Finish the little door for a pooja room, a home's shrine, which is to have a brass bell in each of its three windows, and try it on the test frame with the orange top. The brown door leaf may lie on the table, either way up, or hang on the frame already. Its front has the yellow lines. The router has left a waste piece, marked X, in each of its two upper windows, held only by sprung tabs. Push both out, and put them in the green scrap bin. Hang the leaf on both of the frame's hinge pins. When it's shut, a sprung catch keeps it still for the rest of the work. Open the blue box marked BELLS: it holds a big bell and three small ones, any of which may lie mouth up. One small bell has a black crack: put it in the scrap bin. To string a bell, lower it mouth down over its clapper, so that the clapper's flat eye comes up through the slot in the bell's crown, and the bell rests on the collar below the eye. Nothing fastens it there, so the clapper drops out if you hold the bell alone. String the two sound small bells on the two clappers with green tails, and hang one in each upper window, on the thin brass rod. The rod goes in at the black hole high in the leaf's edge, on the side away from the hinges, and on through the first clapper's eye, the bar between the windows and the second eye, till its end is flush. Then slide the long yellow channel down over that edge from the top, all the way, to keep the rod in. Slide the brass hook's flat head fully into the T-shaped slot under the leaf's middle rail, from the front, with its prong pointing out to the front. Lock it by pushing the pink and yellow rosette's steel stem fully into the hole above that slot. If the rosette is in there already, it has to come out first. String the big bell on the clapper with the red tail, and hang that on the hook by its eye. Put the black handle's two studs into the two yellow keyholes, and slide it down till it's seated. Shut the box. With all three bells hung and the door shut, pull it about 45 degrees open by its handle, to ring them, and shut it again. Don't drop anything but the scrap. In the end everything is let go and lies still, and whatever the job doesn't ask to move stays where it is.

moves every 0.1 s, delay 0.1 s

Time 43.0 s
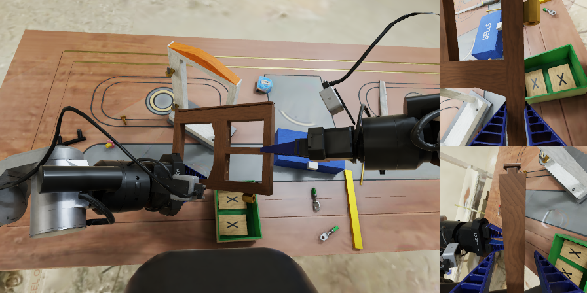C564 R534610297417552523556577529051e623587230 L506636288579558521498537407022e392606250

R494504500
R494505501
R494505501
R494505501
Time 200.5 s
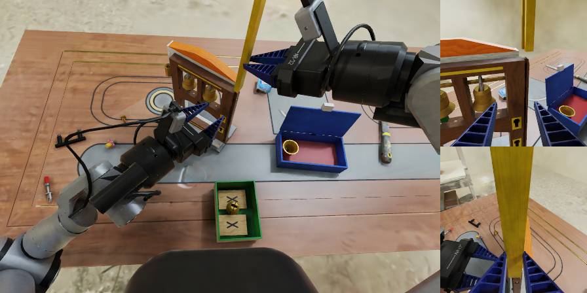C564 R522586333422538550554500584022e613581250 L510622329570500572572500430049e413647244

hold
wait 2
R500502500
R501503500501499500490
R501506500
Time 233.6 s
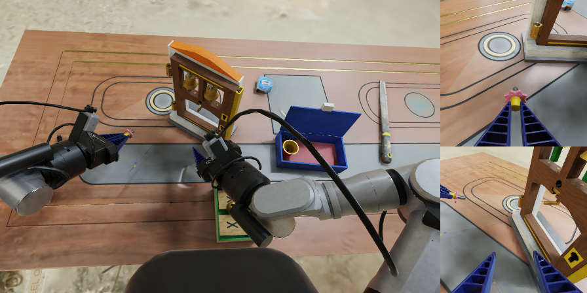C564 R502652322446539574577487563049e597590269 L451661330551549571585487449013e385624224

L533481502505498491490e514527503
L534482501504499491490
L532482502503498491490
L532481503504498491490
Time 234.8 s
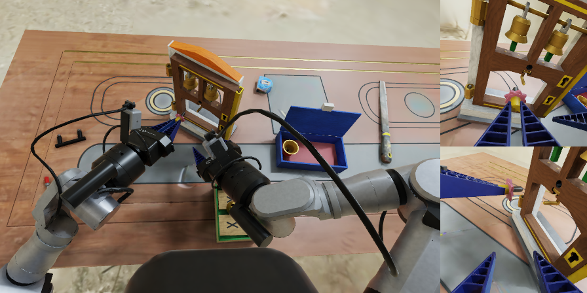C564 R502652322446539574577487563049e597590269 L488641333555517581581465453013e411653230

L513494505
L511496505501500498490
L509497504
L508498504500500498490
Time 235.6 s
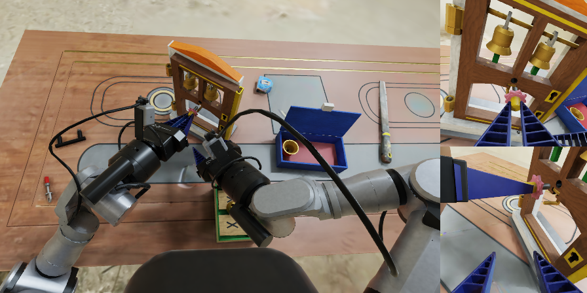C564 R502652322446539574577487563049e597590269 L495639336555514582580462453013e420657233

L502499503
hold
hold
hold
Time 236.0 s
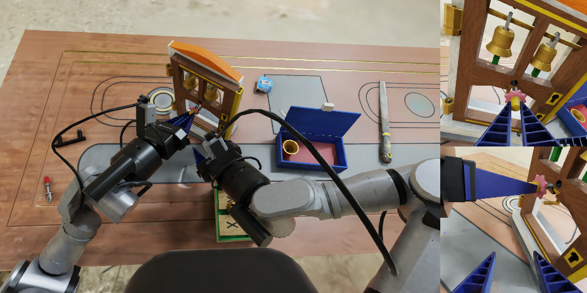C564 R502652322446539574577487563049e597590269 L495639337555513582580462453013e420657234

L501499502500501499490
L501499503501501498490
L500500505
L501501505
L502500503
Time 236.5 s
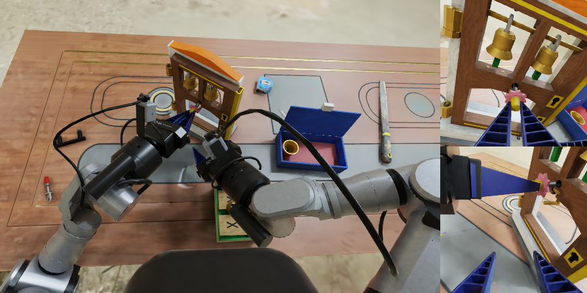C564 R502652322446539574577487563049e597590269 L496638339556512582579461452013e421656234

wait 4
L501500500
hold
L502500503
L503500505
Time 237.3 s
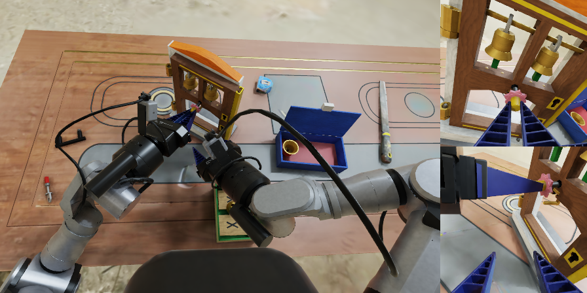C564 R502652322446539574577487563049e597590269 L496638339556512582579461452013e421656235

L504500506
L503500506
L502500503
hold
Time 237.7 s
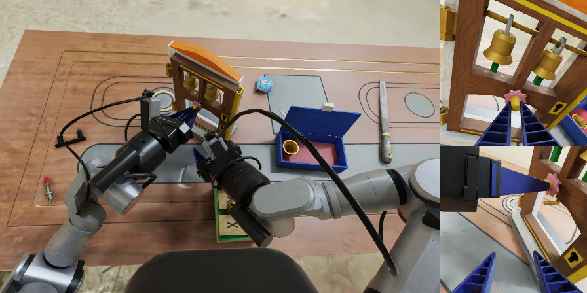C564 R502652322446539574577487563049e597590269 L498638341556512582579461452013e422656237

hold
hold
L501500502
L502500504
L503500505
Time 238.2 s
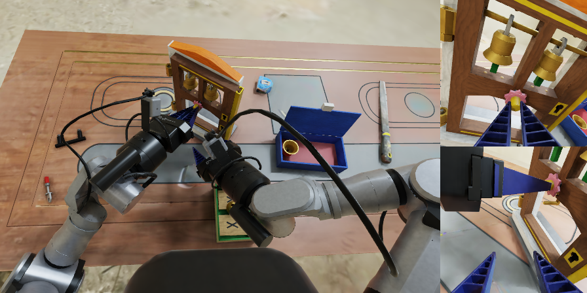C564 R502652322446539574577487563049e597590269 L498638342556512582579461452013e423656238

L504500506
L504500505
L502500503
hold
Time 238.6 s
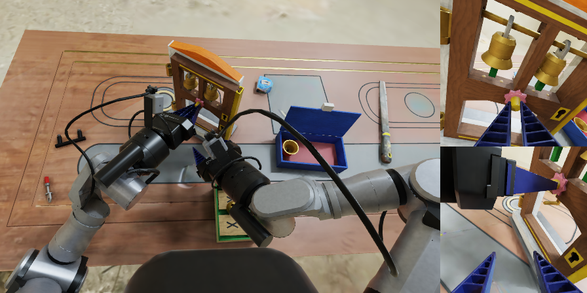C564 R502652322446539574577487563049e597590269 L499638344556512582579461452013e424656239

hold
hold
L500500500500499500514
L500500500500499500512
L500500500499500500509
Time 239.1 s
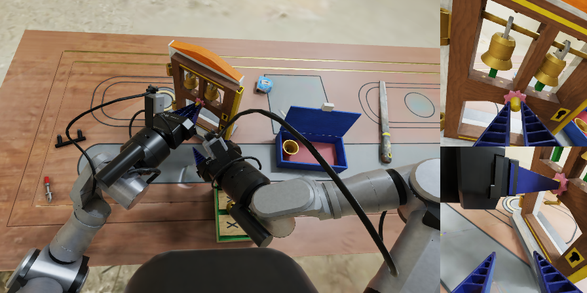C564 R502652322446539574577487563049e597590269 L499638344555511582579461452024e424656239

hold
hold
L498501500
R508497495 L489500489501500501500
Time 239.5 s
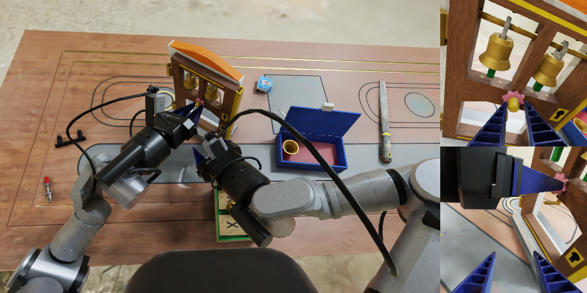C564 R502652322446539574577487563049e598590268 L500638344556512582579461452024e423656238

R517494491 L480499477501501502500
R514496492 L483499481
R516500497499499499500 L480502488504505506500
R522501500 L472507488507509511500
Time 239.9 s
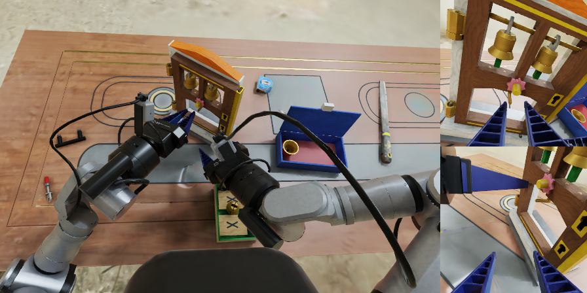C564 R507650320445539574577488563049e603588264 L494638337558512581578464449024e416654234

R532501500498499499500 L463512489508509514500
R535502495496497498500 L466511489508510514500
R537501495496497498500e528490459 L466512489508510514500
R535500494496497499500e524492460 L466512489508510514500
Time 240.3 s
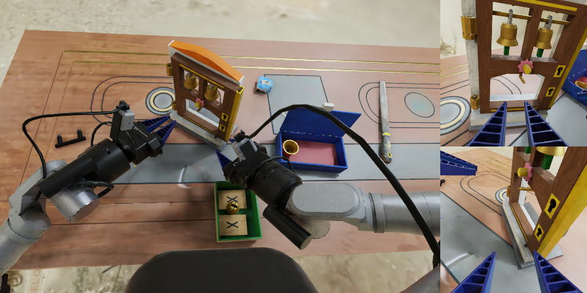C564 R519650319443543570574488566049e612583253 L481641332567514573574486434024e394636230

R534499499497497500505 L480512489506510512500
R520499502499499500505 L478510495504505509500e486430511
R522501504498499499500 L474509494505505509500
R514502500 L480507495504504507500
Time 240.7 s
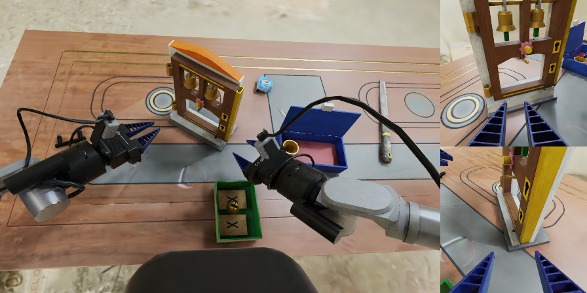C564 R530650317440546565570491571053e619580239 L470644328573518565566505425024e382604233

R524502505499500499500 L478508493505506509500
R528503501497497499500 L472509489508510512500
R538503505497498498500 L464511490508510514500
R537502505497498499500 L466511490508510514500
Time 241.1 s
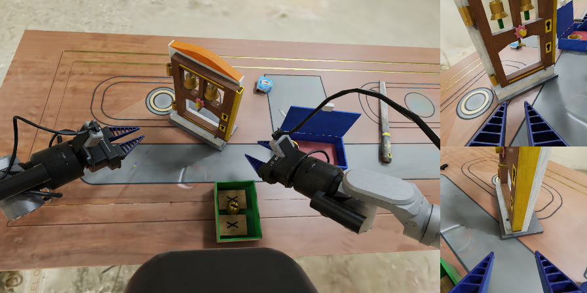C564 R541651318438549562567492574053e620578233 L459648324578524558554522418024e382592232

R537503504496498499505 L466510490508510514495
R537503503495498498505 L465510490508509513495
R540504503495496497500 L465509490509509513500
R545505505496497497500 L466510489508510513500
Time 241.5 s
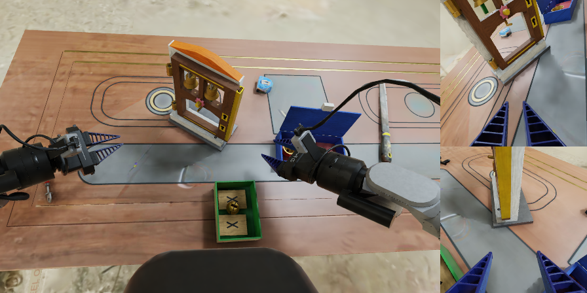C564 R554651319436552556563495577058e621576229 L446652319581532549535541416020e382589230

R540503504496498498500 L465509489508510513500
R537503503496498498500 L465509490509510514500
R537503504497498498500 L465510490509510514500
R536503504497498499500 L466510490508510513500
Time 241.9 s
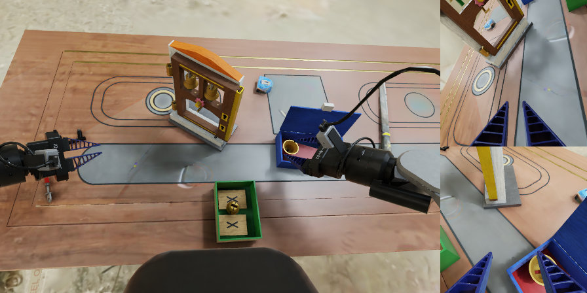C564 R567652320435556551560497580058e621577228 L434655315581541542514555418020e381588229

R532506504497498499506 L465510489508510513500
R530509504497499499506 L465511488508510513500
R522515504 L465511488508509513500
R517520505e501514510 L466510489508509514500
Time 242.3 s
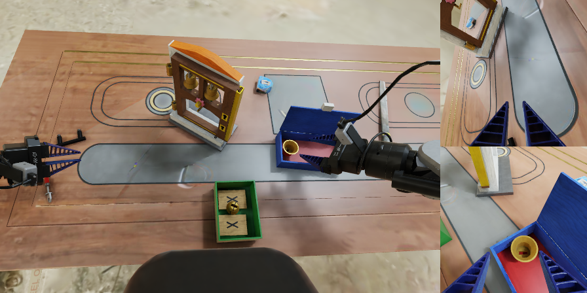C564 R580655322434558547558499582063e621578232 L419659310578553535487567427020e381588228

R512523503e501517510 L466510489508510514495
R509522507 L466510489508510513495
R504513504 L466510488508510513500
R501503501 L466510488508510513500
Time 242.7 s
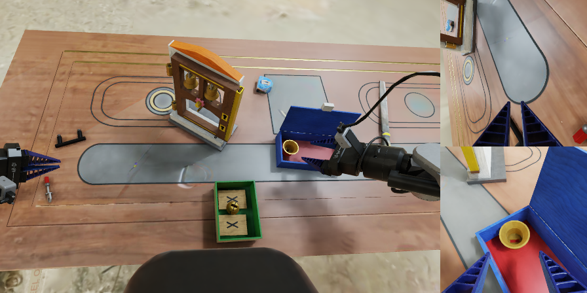C564 R583664323434559546558501582063e621582236 L405664305571564530463570439015e381588228

R501498501 L466510489508510513500
R500498501 L469509490507509512500
R500498502 L481506494504505507500
R500498501 L485505495503504506500
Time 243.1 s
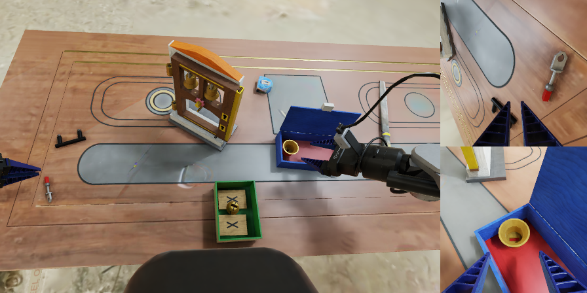C564 R583664323434559546558501582063e621583236 L393667301564571529445568452015e381588227

R500497501 L485506494504505507500
R500498501 L485506494504505506500
R499498501 L489504496502503504500
R499498501 L494505498501502502500
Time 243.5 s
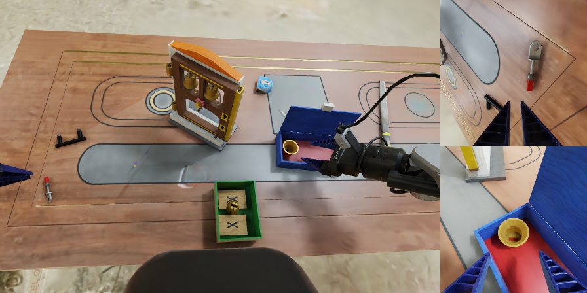C564 R584664324434559547558500581063e621583236 L388669299560575528437566459015e381589227

R499498501 L497507499
R499498501 L497508499501501501500
R499498501 L497507498
R499498501 L497507499500500501500
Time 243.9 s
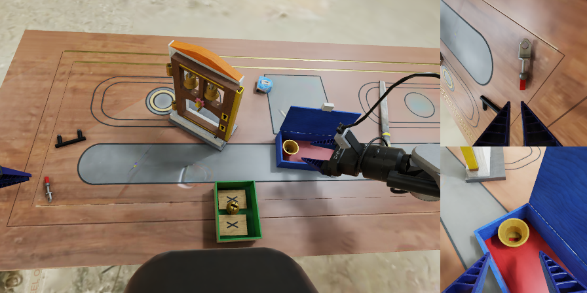C564 R584664324434559547558500581063e621583236 L387671299559575528435565461015e381590228

R499498501 L497508499500501502500
L497506499
L498504499
L499502499
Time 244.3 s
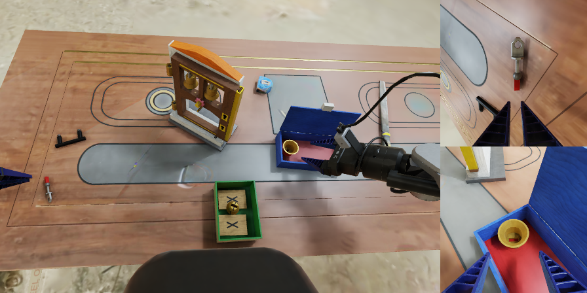C564 R583663324434559547558500581063e621583236 L386673299558576528434565462015e381591229

hold
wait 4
R492507505500499500500 L504504501
R486512509 L507508502
R487512508501499499500 L507507502
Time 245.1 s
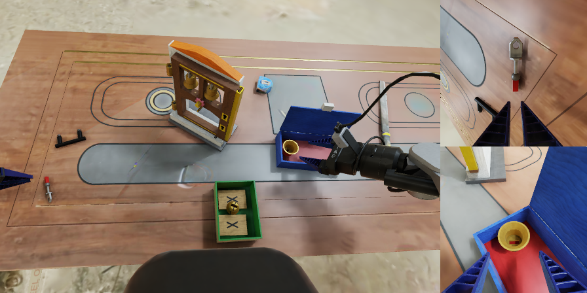C564 R581665325434559546557500582063e620584238 L387675299558577528434564462015e381591229

R493508506 L507508502
R493507505 L508509503499499500500
R494505503 L507507502
R496505503 L504504502
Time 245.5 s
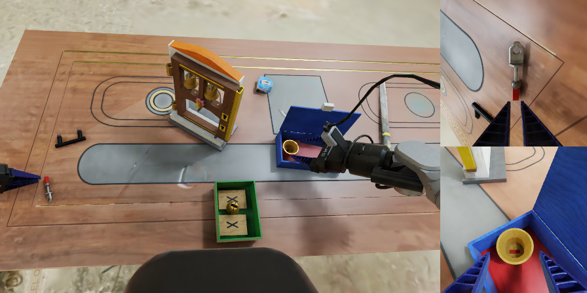C564 R577668327434559546557499582063e619586241 L389678299558577528434564461015e381592229

R496505504 L503504502
R495506504 L504504502
R496505504 L504504501
R496505504 L503504501
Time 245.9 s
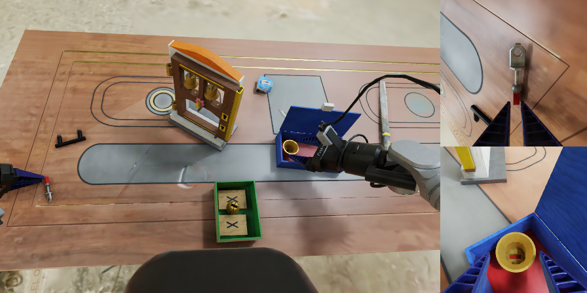C564 R575670329434559546557499582063e619587242 L391679300558577528434564461015e381593230

R496505504 L503504501
R498504503 L503503502
R500502502500501500460 L502502501500500500484
R501501501500501500460 L501501501500500500485
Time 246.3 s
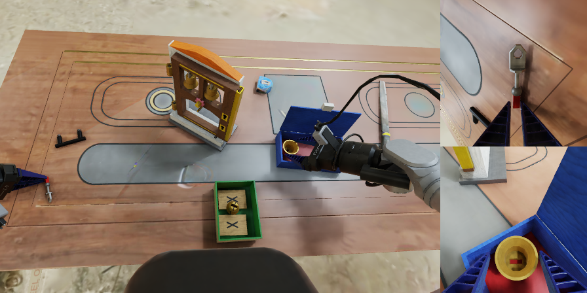C564 R574671330434559546557499582057e618587244 L392681301558577528434564461012e381593230

R501501500500500500460 L500501500500500500492
R500501500500500500460 L501501500500500500492
R500501500500500500460 L501501500500500500492
hold
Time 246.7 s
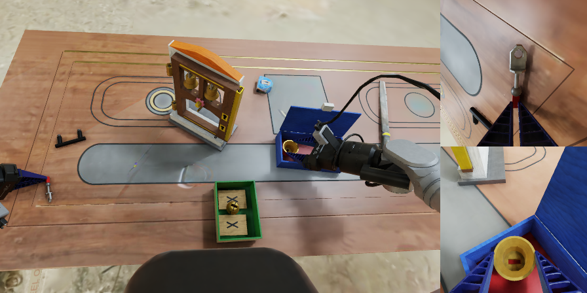C564 R574671330434559547557499582052e618588244 L392681301558577528434564461009e381593230

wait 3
L500500500497500506492
L500499500494501512492
L501499500493502514492
L501499500493502514492
L502499500494502514492
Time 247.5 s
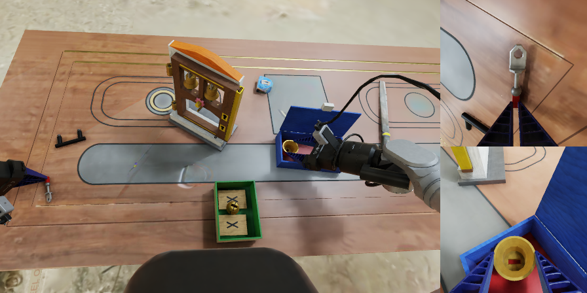C564 R574671330434558547557499582052e618588244 L392681301544587520424548457009e382588230

L501499500494502514492
L501499500494502514492
L502500500494502513492
L504500500494502513492
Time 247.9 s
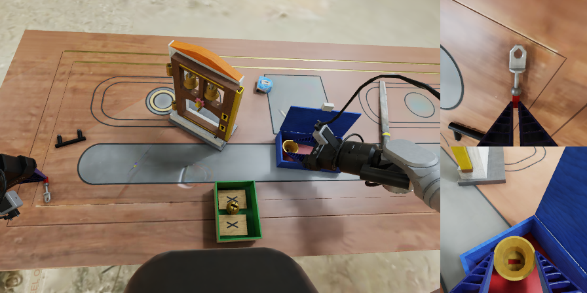C564 R574671330434558547557499582052e618588244 L391681301522597510414524454009e383584232

L504501500493502513492
L504501500493503513492
L503501500493503513492
L503501499496502508514
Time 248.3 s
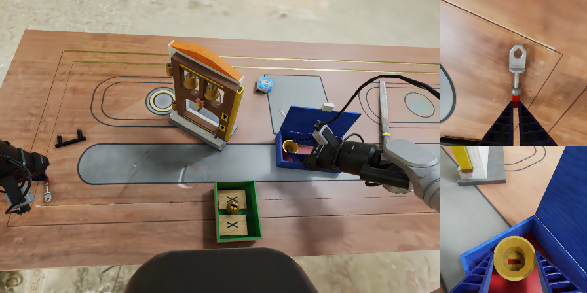C564 R574671330434558547557499582052e618588244 L391681301505600501411505455009e385584236

L503501499
hold
L500499501500499500492
L500499501500499500491
